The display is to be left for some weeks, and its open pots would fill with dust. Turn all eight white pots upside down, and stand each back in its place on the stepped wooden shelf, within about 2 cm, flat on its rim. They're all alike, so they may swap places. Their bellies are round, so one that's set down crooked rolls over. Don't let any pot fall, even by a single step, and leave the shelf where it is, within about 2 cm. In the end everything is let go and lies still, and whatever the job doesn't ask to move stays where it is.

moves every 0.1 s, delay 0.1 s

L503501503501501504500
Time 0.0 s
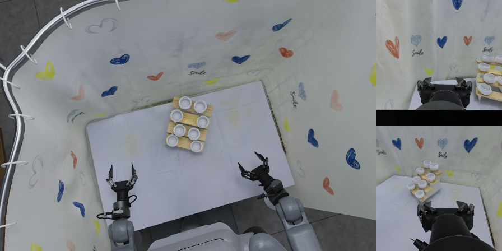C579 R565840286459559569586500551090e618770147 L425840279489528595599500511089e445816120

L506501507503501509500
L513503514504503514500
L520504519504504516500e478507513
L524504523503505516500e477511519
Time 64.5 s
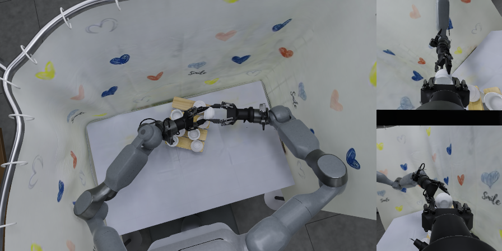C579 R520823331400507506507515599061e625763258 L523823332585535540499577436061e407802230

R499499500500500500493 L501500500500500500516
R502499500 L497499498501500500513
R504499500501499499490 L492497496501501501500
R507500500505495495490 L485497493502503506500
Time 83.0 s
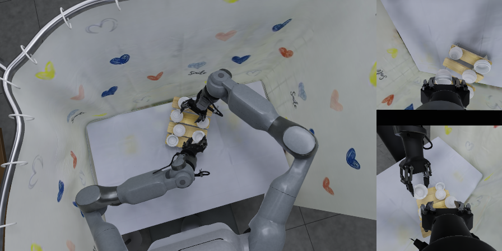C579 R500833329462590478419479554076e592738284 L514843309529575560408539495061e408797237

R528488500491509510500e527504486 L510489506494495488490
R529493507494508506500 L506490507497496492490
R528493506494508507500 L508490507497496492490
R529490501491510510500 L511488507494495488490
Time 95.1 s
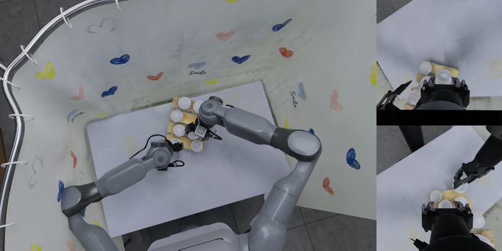C579 R507851308479596481409488540071e599746281 L486857302522594525402522502060e394778236

R523488513491513511500 L520485513495494486500
R524486514491513511500 L524484513495494486500
R525487513490513511500 L526483512494495486500
R525487512490513511500 L526483514494495486500
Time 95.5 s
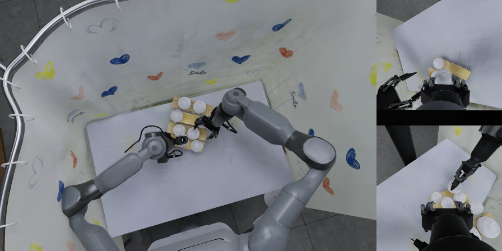C579 R514845311460587473420481557075e610748274 L495851306539590519409541491060e395779236

R525488513491513510500 L524484514494494487500
R524487512491513510500 L523484514494494487500
R521487512490513511500 L522483514494495486500
R521488512490512511500 L520484514494495486500
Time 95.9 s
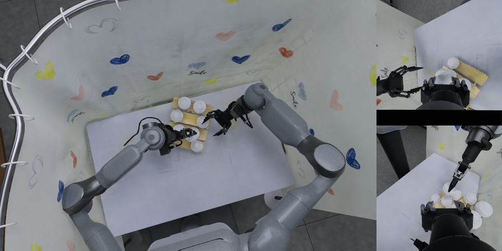C579 R522839316441575470435478572075e617750268 L505844311555582514420557480060e399781239

R520489512490512510500 L518485515494494486500
R518489512490512510500 L517485515494494486500
R516489512490512510500 L515485515494494486500
R515489512490512510500 L514485515494495486500
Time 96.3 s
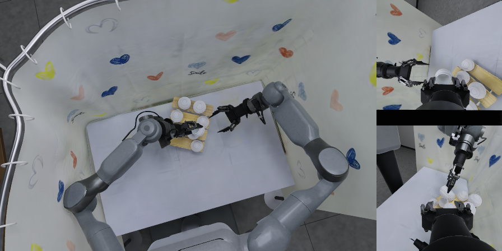C579 R528832320425559471452480585075e620753264 L513838316570570512436570468060e402784240

R513489511490512510500 L512486515494495486500
R512490511490512510500 L511485516494494486500
R511491511490512510500 L510486515494494486500e506505501
R511492510490512510500 L510486515494495486500
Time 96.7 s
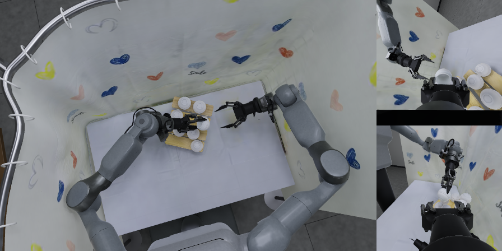C579 R532826325412542478470487594075e622756262 L518831322582555512454578457060e404788240

R508494508490511510500 L507489514494495487500
R506496506491510509500 L506490512495495488500
R504498503494507506500 L504493508496497492500
R502499503494506506500 L504494507496497492500
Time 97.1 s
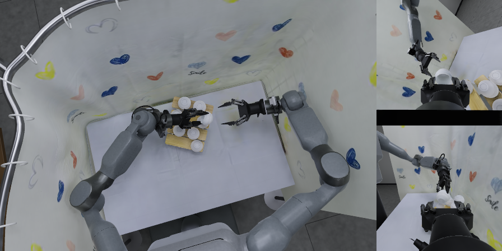C579 R534823329404526487486496599075e624759260 L521827327590541514471580448060e407790240

R499497503493507507500 L504493507497497491500
R499501502494506505500 L503495505497497492500
R500500500496504504500 L502496504497498495500
R499499501494506506500 L503495504497497492500
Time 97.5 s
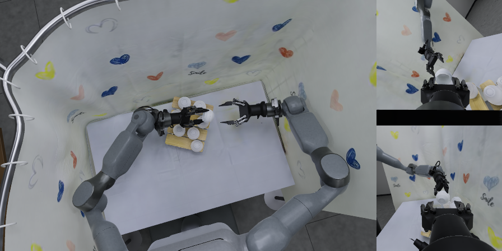C579 R534822330402517494494502600075e625760258 L522825329593532516482580443060e408793239

R497499502492509508500 L503494505496496489500
R498502499493507506500 L502498503496497491500
R499502497495505505500 L502497503497497493500
R499501499496505505500 L503496502497497494500
